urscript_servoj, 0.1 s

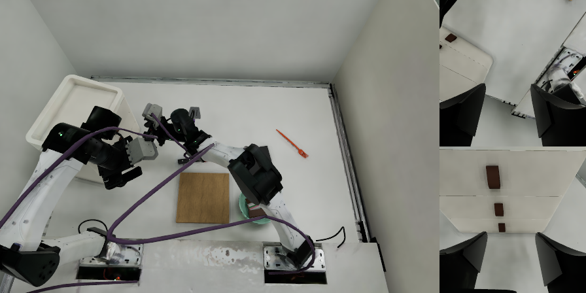R joints 47 134 96 29 -31 -5, 384 227 156, 21 97 -15, 98 -21 0, 70. L joints -18 72 81 -86 8 49, 199 244 241, 16 -21 -96, -92 -40 -6, 66. Camera -89 -42 963, 47 0 -88, 3 -100 2
servoj([0.8218, 2.3405, 1.6825, 0.5095, -0.5411, -0.0851]) # right
rq_move(59) # right
servoj([-0.3078, 1.2626, 1.4080, -1.4929, 0.1477, 0.8486]) # left
rq_move(71) # left

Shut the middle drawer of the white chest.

halt
